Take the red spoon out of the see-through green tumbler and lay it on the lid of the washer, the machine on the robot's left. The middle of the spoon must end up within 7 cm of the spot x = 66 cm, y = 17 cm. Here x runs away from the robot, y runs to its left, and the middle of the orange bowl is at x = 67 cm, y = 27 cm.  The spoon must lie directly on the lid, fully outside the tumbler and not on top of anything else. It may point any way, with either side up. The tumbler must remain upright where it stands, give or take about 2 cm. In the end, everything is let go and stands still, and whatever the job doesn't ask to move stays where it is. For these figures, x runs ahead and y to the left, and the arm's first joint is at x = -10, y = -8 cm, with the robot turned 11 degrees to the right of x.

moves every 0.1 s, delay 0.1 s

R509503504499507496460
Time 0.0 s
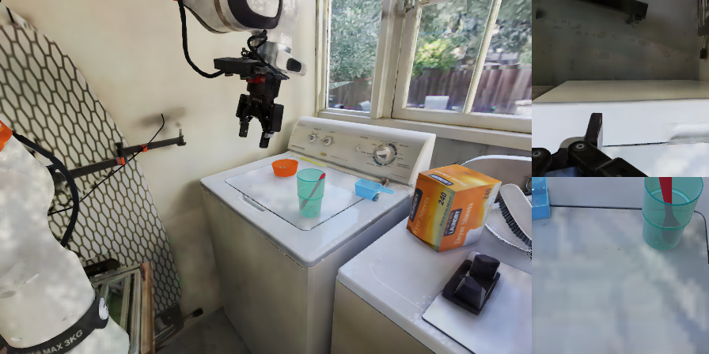C525 R488546392474596494442489581083e416456321

R518507509498514493460
R526510512498520489460
R530512513497522488460
R532513513496523487469
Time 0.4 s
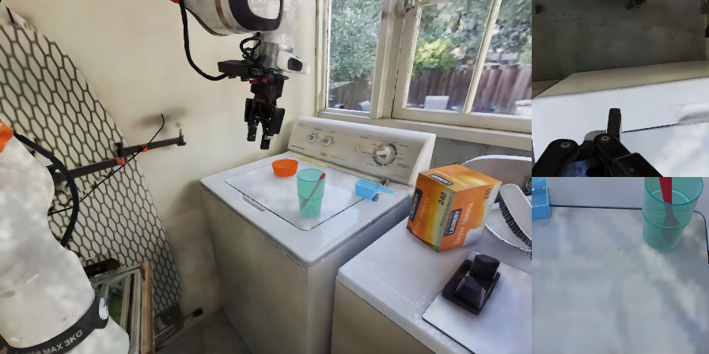C525 R493548396480598497454494589053e417456322

R533512513496524487478
R533512514496525486488
R534511514496525486500
R534510513496524486500
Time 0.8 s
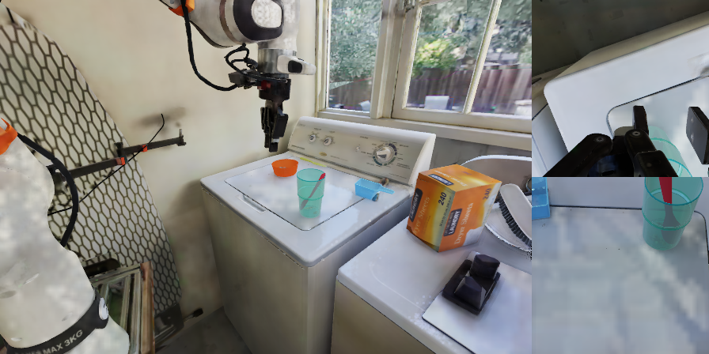C525 R502551400492600497476501597031e419457324

R535510514496524487500
R536509514497524487500
R536509515497525487500
R535509515497525487500
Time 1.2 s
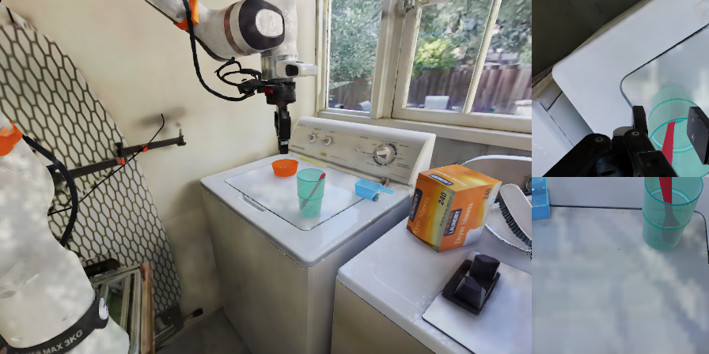C525 R510554403504600494501506600031e423458327

R534509516497525487500
R533509516497524487500
R531509516497523487500
R524507513498517490500
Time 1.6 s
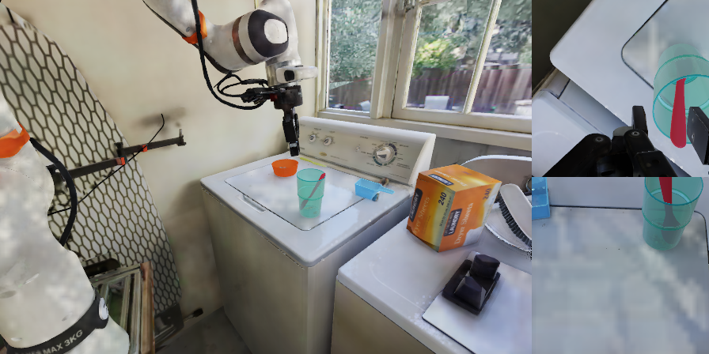C525 R518557407514598489526507596031e428459331

R521506512499516491500
R519505511499515491500
R519504510499514491500
R515504509499511493500
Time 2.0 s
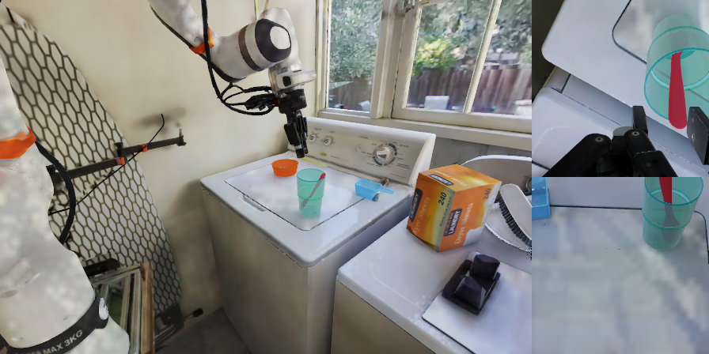C525 R523560409520597485541506591031e431461334

R514504508499510494500
R514504507499510494500
R514503506498510493500
R513504506498511493500
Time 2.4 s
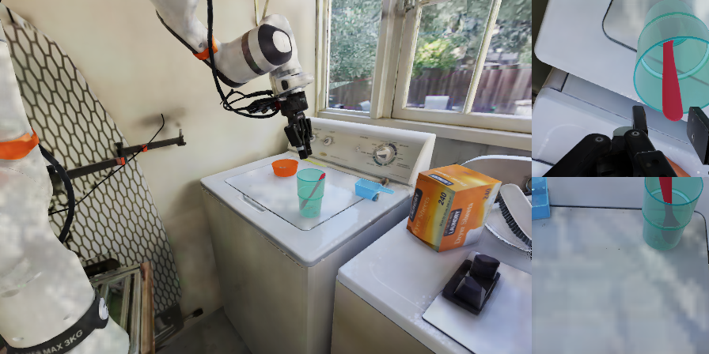C525 R525561411523596482550504587031e434462336

R512503505498510494500
R510502503498507496500
R508500501498504497500
R506498500498503498500
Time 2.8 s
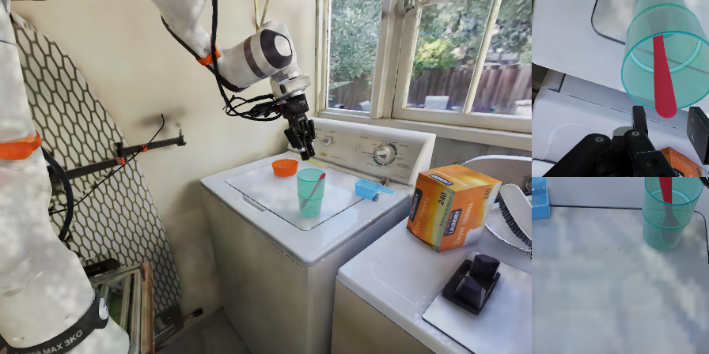C525 R527563412526595480556502583031e435463338

R505497499498502498500
R504497499
R504497498
R503498499
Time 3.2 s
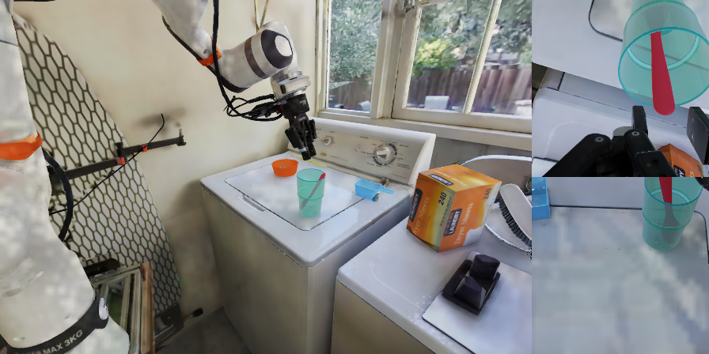C525 R528562412527594479557502582031e436464338

R502499500
hold
hold
hold
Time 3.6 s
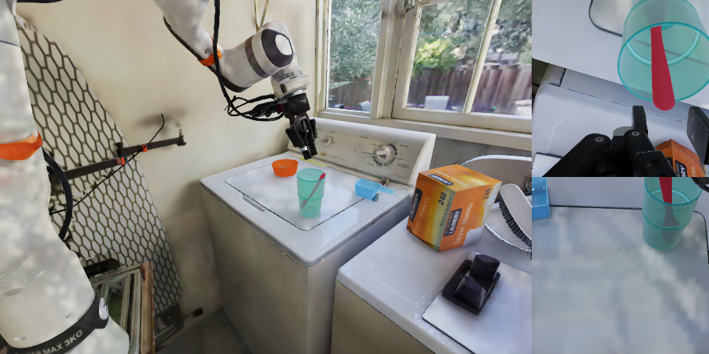C525 R528562412527594478557503582031e436464338

hold
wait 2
R502513501500497501500
R504526503500494501500
R507539503500492501500
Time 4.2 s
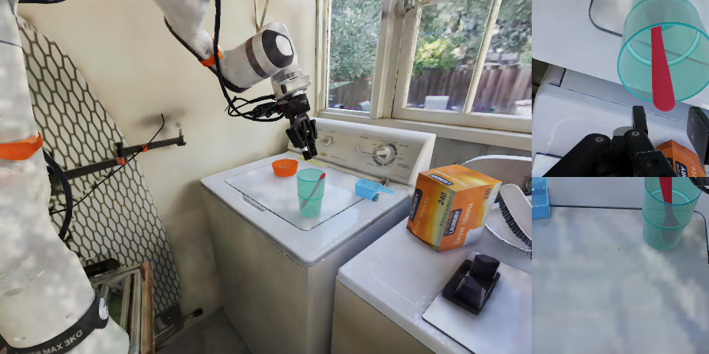C525 R529564412527594478557503582031e437465339

R508544503501492501500
R506536502501493500500
R506530500501495500500
R505523500502496500500
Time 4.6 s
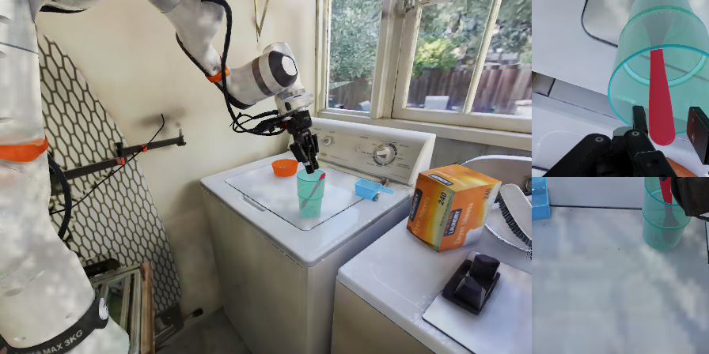C525 R531576412527594478553505585031e441468342

R504519499502497500500
R504517499502497500500
R502512499502497500500
R502511499502498500500
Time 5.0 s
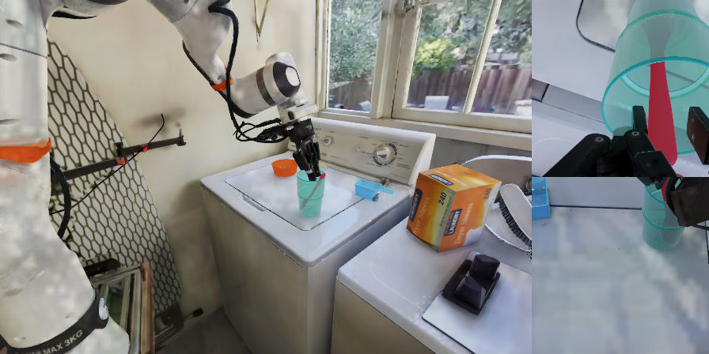C525 R532580412527594478552505585031e443469343

R502510499502498499500
R503510499502498499500
R503511499503498499500
R503512499503498500500
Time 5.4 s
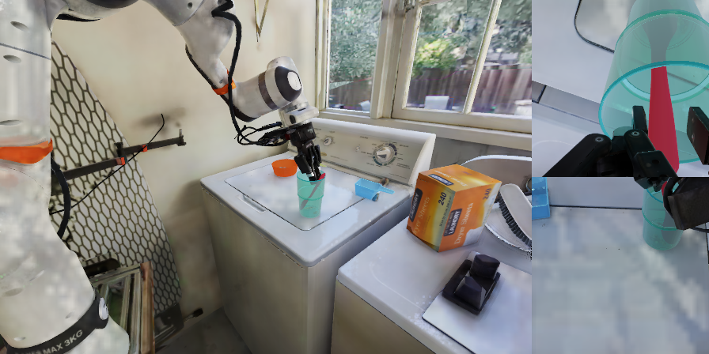C525 R533583412527594478552505585031e444470344

R502510499503499500500
R501507499
R500504500
R500502500
